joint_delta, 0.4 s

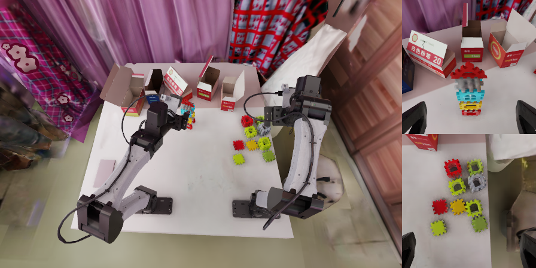R joints -12 78 98 -84 -5 -11, 278 -272 294, 44 1 -90, 2 -100 0, 98. L joints -19 61 49 -16 1 0, 337 111 242, 83 -30 -46, -34 -94 1, 85. Camera -140 3 944, 47 1 -88, 4 -100 0

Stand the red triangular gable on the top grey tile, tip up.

R500500500500500500501 L503512585344501503501
